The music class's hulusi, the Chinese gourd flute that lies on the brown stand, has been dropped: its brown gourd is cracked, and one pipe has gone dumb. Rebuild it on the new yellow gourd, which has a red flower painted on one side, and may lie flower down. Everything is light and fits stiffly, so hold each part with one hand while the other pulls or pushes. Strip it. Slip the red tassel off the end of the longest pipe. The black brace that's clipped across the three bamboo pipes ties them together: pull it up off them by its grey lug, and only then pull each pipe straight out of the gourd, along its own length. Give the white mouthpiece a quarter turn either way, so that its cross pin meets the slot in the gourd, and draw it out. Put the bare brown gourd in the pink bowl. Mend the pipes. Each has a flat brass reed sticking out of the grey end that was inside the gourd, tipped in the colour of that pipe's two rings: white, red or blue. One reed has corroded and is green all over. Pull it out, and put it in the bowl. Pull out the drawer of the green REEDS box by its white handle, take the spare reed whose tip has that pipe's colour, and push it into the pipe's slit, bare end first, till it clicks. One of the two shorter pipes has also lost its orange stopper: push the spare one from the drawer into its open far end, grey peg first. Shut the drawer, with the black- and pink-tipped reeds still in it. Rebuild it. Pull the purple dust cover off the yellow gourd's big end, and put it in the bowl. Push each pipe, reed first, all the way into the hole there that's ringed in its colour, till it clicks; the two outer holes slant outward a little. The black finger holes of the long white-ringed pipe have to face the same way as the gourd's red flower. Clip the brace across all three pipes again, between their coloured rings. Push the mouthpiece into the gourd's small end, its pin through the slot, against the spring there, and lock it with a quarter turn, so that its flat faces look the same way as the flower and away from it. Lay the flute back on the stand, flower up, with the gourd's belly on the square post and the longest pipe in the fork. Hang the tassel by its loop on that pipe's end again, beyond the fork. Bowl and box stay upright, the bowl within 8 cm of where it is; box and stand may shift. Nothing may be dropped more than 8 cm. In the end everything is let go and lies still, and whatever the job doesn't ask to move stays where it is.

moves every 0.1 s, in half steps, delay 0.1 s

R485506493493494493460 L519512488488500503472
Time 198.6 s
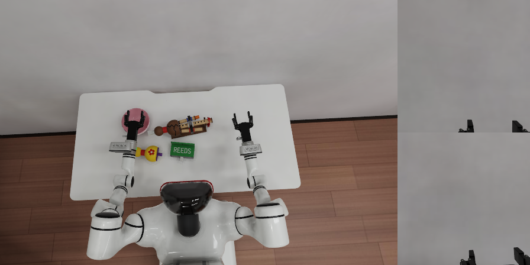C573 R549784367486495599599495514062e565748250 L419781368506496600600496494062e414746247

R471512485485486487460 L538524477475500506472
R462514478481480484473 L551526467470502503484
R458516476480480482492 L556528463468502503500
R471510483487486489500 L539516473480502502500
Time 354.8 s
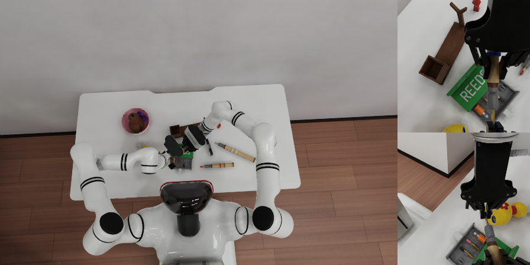C573 R479788322450582473439489578016e553699309 L464793311510597523561513422005e403704292

L513496509
L511496507
L506498505
L504498502
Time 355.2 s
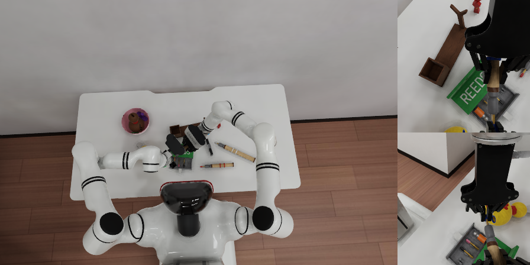C573 R479788322450582473439489578016e553699309 L465792311510597523561512422005e404704293

L504498502
L504498502
L504498502
L504498502
L504498502
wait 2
L502500500500500500514
L502500500500500500513
L500500500500500500509
L496502500
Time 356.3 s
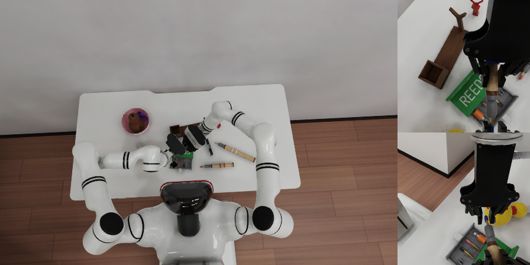C573 R479788322450582473439489578016e553699309 L466792312511597523561512422016e404704293

L496502500
L496502500
L496502498
L494486495
L495470491
L486468495504510498500
L474476496508520497500
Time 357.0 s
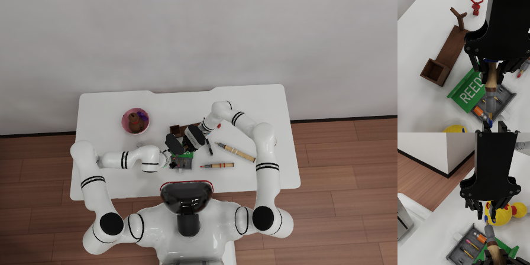C573 R479788322450582473439489578016e553699309 L465788311510597523560513421016e402702292

L462496498511526495500
L460512500513530495500
L454522498512528497500
L456520498514530495500
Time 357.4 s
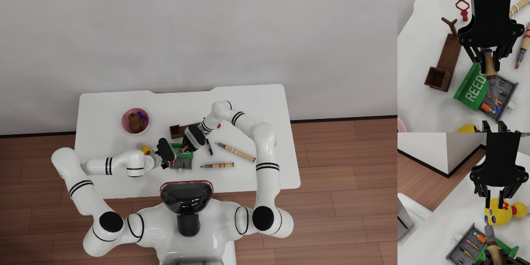C573 R479788322450582473439489578016e553699309 L458788311518594529543519411016e390699284

L456520500514530495532
L454522502514528497532
L451522503516526500520
L451522503516526500500
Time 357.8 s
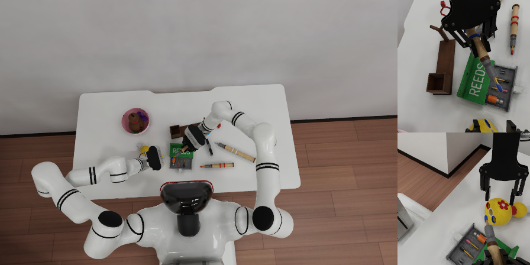C573 R479788322450582473439489578016e553699309 L449792312528590534521529407046e379696271

L453522504516528498500
L453522506516528498500
L451524505518526500500
L453524506520526500500
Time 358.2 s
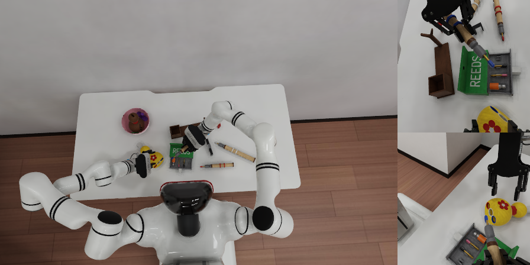C573 R479788322450582473439489578016e553699309 L441796314537584539501542409048e373692262

L455526504518526502500
L457526506518526502500
L463526507520526500500
L467530505520524500500
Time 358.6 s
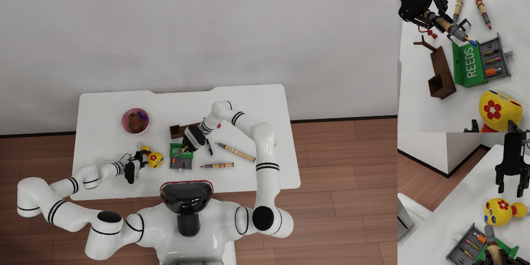C573 R479788322450582473439489578016e553699309 L432801315545578543482555418048e372692258

L482520500512514499500
L488518503510512501500
L491516505512516501500
L487518505510514501500
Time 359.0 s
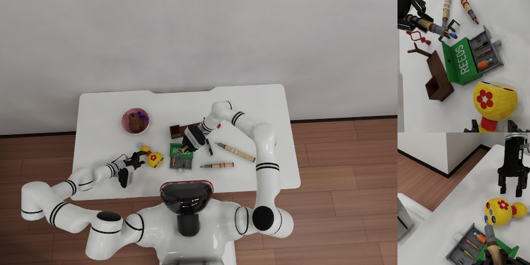C573 R479788322450582473439489578016e553699309 L428806316550574544472563427048e372697256

L492514503508510499500
L494514501508508499500
L494512503508508501500
L496512504508508501500
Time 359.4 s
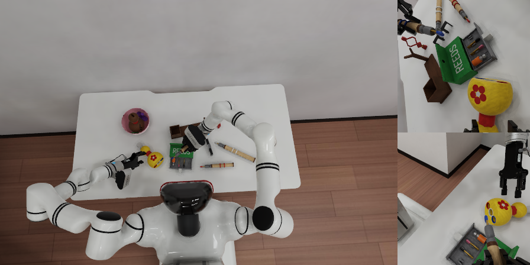C573 R479788322450582473439489578016e553699309 L426809316553572545466567434048e373702255

L496510504508508499500e505528484
L496508502506506499500e503526484
L498502504
hold
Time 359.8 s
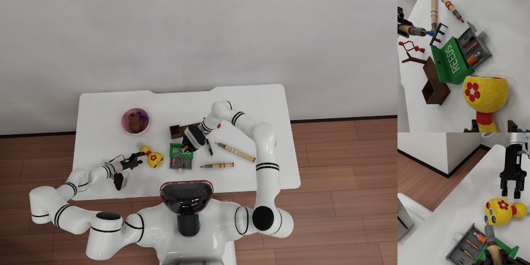C573 R479788322450582473439489578016e553699309 L425811317555570545463570439048e374706253

hold
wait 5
L511512511498502500500
L520524520
L522528520
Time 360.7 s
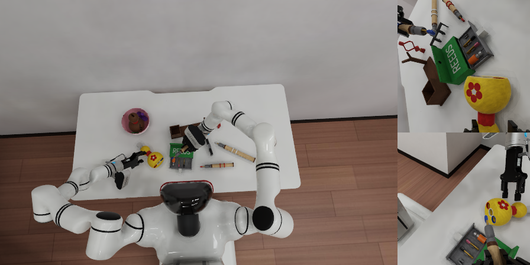C573 R479788322450582473439489578016e553699309 L426812319556569545463570439048e375708255

L517526514
L511522513
L505512509
L504510504
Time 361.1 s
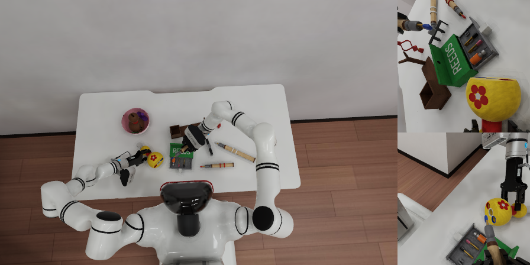C573 R479788322450582473439489578016e553699309 L430816322557569545463570439048e378712258

L504512504e507516495
L506514505e509520495
L503512510
L503512508
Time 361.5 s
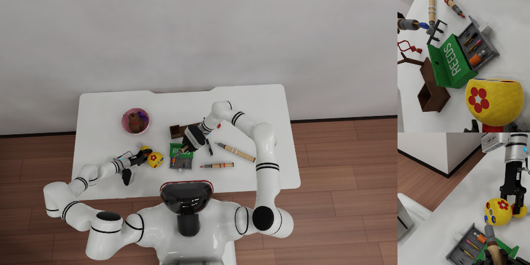C573 R479788322450582473439489578016e553699309 L432819322557569544462570439048e379715258

L505510509
L503506506
L500502504
L496502502500500502460
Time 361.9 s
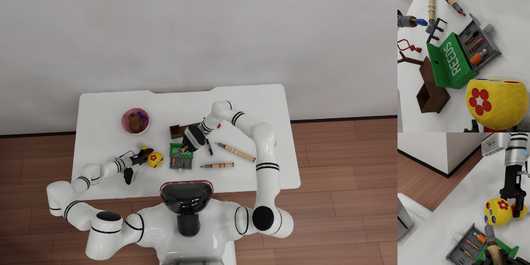C573 R479788322450582473439489578016e553699309 L433820324557569545462570439048e380717259

L496502502500500502460
L496502500500500500464
L498500500500500500471
L500500500500500500471
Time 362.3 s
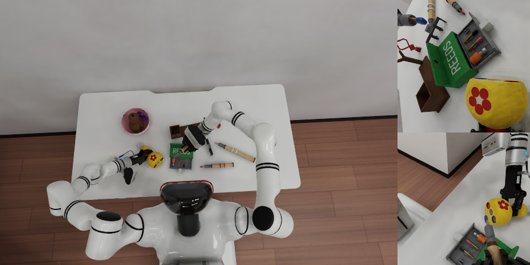C573 R479788322450582473439489578016e553698309 L433820324556570545462570439029e380716259

L500500500500500500471
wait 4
R506488527510506505490 L498478500
R509474553517510510490 L498456500
R514466568519514512490 L504448498490496497490
R510466565519514512490 L511450495480492496490
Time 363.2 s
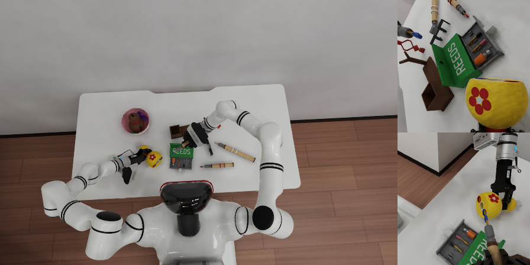C573 R480785328445582482443480580016e558696309 L432815323556570544463569437029e378711260

R507482537511508507490 L514460495472492495490
R503496510 L515472493469490493490
L515476491468490495490e510456543
L515478489468488497490e513460537
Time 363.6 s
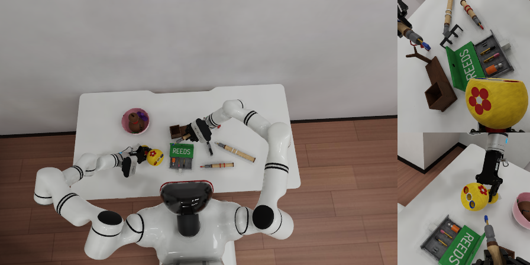C573 R481781335441580490448472581016e563695308 L435808322556576533473554420030e378699269

L517476494470490497490
L517476492468488497490
L513476493468488499490
L513476493470488501490
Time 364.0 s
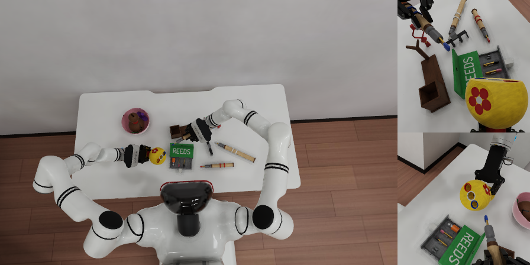C573 R481781335441580490448472581016e563695308 L438803320556581519485533407030e381692276

L513476495470488501490
L514478495470488501490
L514478495470486503490
L517478492470486503490
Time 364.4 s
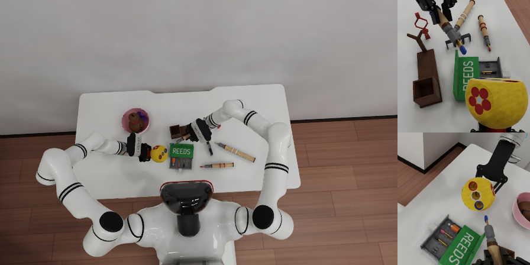C573 R481781335441580490448472581016e563695308 L440799318553584505496509400030e385688282

L515478493470486503490
L515478491469486505490
L515478493469486507490
L515480493469486507490
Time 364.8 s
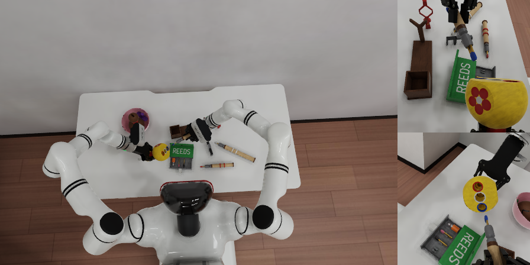C573 R481781335441580490448472581016e563695308 L443794316551586491509485402030e390686287

L508488497484492504490
L508490497488494503490
L509488493482492504490e511516507
L510488497482492504490e513520509
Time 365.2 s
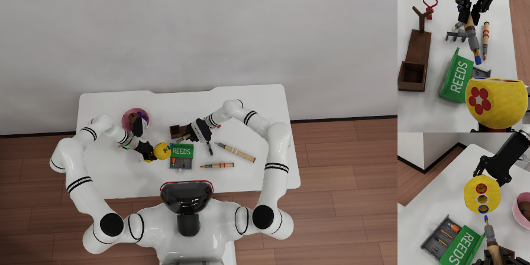C573 R481781335441580490448472581016e563695308 L445791315548586482518470406030e395686290

L510490499490494503490
L508490499490494503490
L511488495484492504490
L508490497484492504490e513520507
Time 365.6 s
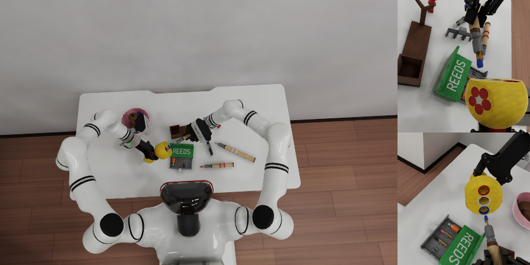C573 R481781335441580490448472581016e563695308 L446789314547585476524461411030e397689292

L506494499494498501490e502518500
L506496501
L504498498
hold
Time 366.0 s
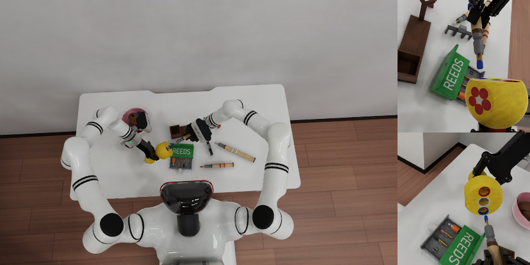C573 R481781335441580490448472581016e563695308 L447788313546584472526457414030e399691293

hold
R493502491
R485504485500502498490
R489504487
R496500498
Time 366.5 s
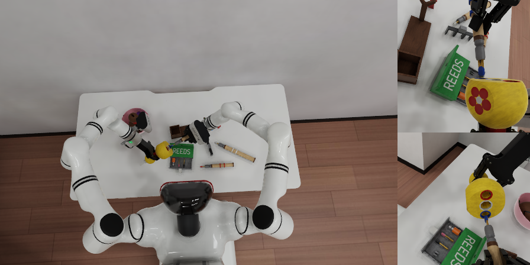C573 R479782333441580490449473582016e563695308 L447788314546584473526457413030e399691293

R494502499
R488502495
R485504491
R491502493
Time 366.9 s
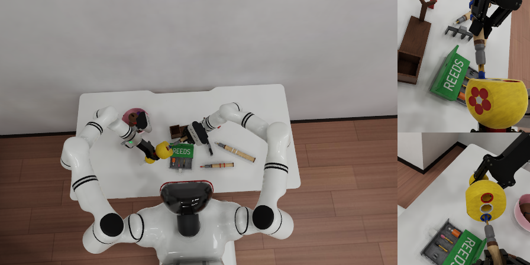C573 R478782332441580491449473582016e562694308 L447788314546584473526457413030e399691293

R492502495
R490504495
R487504493
R487504493
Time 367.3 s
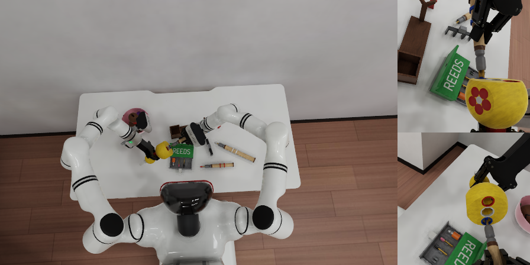C573 R476783331441580491449473582016e561694308 L447788314546584473526457413030e399691293

R492502495
hold
hold
hold
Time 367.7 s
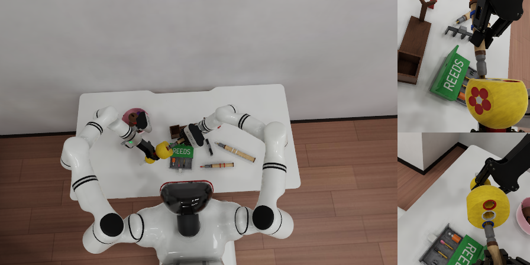C573 R474783330441580490449473581016e560695308 L447788314546584473526457413030e399691293

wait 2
R498500502
R494500499
R488502495
R491504493
R491504493
R491504493
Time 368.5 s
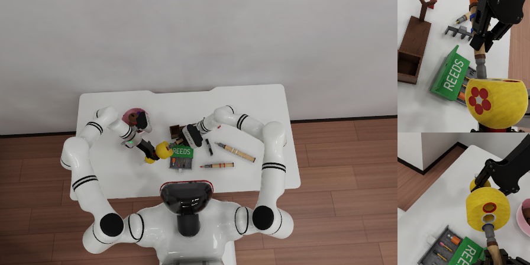C573 R473783330441581491449472581016e559695309 L447788314546584473526457413030e399691293

R490502495
R496500498
hold
hold
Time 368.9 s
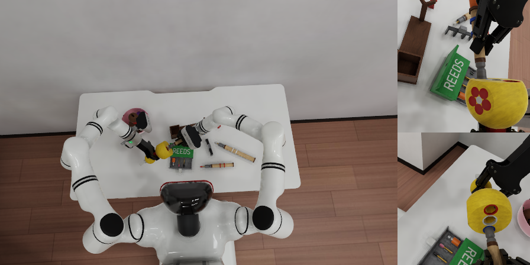C573 R472784329442581491449472581016e559695309 L447788314546584473527458413030e399691293

hold
R490502495
R483504490500502498490
R479504490
R483502490
R487502493
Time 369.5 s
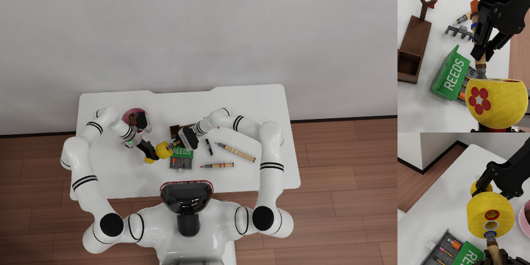C573 R469785328442581491449473582016e557694309 L447788314546584473527458413030e399691293

R487502493502500498490
R485502493
R485502493e494510499
R490502495e500512498
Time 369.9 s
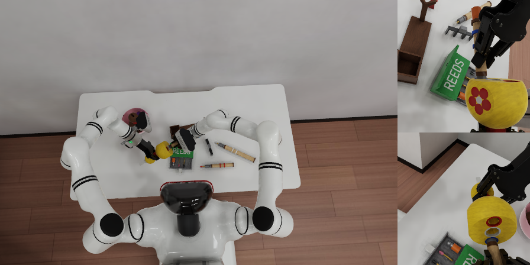C573 R467785327443582492449473582016e555694309 L447788314546584473527458413030e399691293

R494500497
R496500498
R496500498
R496498498
R496498498
R496500498
R496500498
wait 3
R498498500500500500515
R498498500500500500515
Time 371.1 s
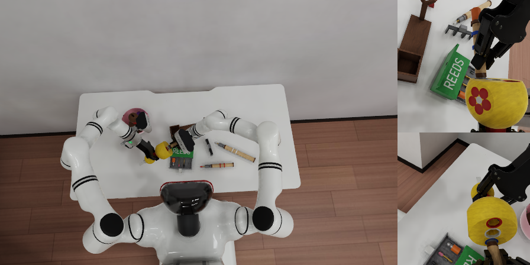C573 R466786326443582492449473582017e555695309 L447788313546584473527457414029e399691293

R498498500500500500512
R506502501 L490506499
R506502501 L492504499
R506502503 L494504497
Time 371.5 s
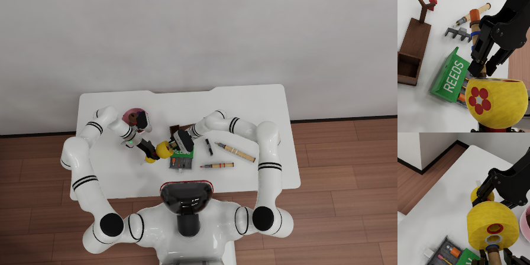C573 R465785326443582492449473582029e555695309 L448788314547584473526458413029e399691293

R504502502 L496502498
R512488503
R522474504
R522468504
